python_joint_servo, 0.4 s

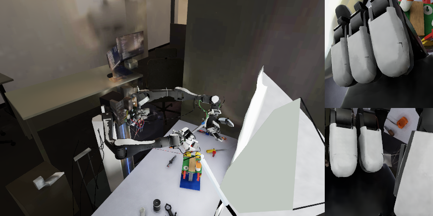R joints 1 -82 78 -118 55 -12, 463 58 232, 27 10 -96, 38 -93 1, 20, tips 34 97 74, 35 51 78, 22 77 10, 38 76 -3, 52 74 -17. L joints -9 -71 117 135 -83 91, 632 175 351, 96 -19 -22, -29 -68 -68, 90, tips 26 -127 77, 28 -10 81, 21 -71 12, 36 -70 -1, 51 -70 -13. Camera 782 -809 1092, -45 72 -53, 85 53 0
right.servo_j([0.010, -1.438, 1.364, -2.066, 0.953, -0.203])
right.gripper.move(0.020)
right.move_thumb(0.034, 0.097, 0.074)
right.move_index(0.035, 0.051, 0.078)
right.move_middle(0.022, 0.077, 0.010)
right.move_ring(0.038, 0.076, -0.003)
right.move_little(0.052, 0.074, -0.017)
left.servo_j([-0.152, -1.248, 2.049, 2.362, -1.443, 1.596])
left.gripper.move(0.090)
left.move_thumb(0.026, -0.127, 0.077)
left.move_index(0.028, -0.010, 0.081)
left.move_middle(0.021, -0.071, 0.012)
left.move_ring(0.036, -0.070, -0.001)
left.move_little(0.051, -0.070, -0.013)

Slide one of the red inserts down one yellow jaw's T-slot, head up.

right.servo_j([-0.004, -1.450, 1.383, -2.061, 0.960, -0.209])
right.gripper.move(0.000)
left.gripper.move(0.094)
left.move_thumb(0.026, -0.126, 0.077)
left.move_index(0.028, -0.011, 0.081)
